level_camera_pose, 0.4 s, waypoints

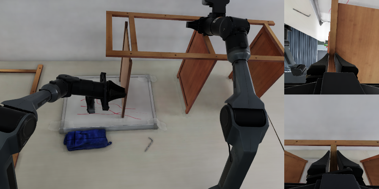R 261 498 706, -11 57 81, 99 6 9, 19. L -20 684 515, 94 32 15, -16 1 99, 17. Camera 860, 6 80 60, 100 -8 0
R565624427489557581599506509019 L495671379594532515484501599017

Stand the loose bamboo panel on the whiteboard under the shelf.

R565624427489557581599506509000 L496668378595529515485500599000
